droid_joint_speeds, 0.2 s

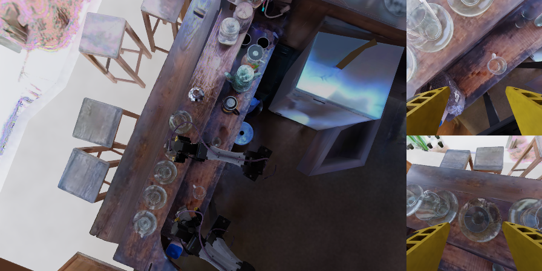R joints 19 105 77 -24 -8 0, 447 -63 264, 54 33 -78, 40 -91 -11, 87. L joints 1 56 39 -52 13 28, 208 207 241, 35 -22 -91, -51 -86 1, 94. Camera 321 -142 1590, 3 -5 -100, -85 -52 0

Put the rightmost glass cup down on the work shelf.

[-0.25, 0.11, 0.47, -0.59, 0.06, -0.01, 0.07, 0.00, 0.00, 0.00, 0.00, 0.00, 0.00, 0.00]
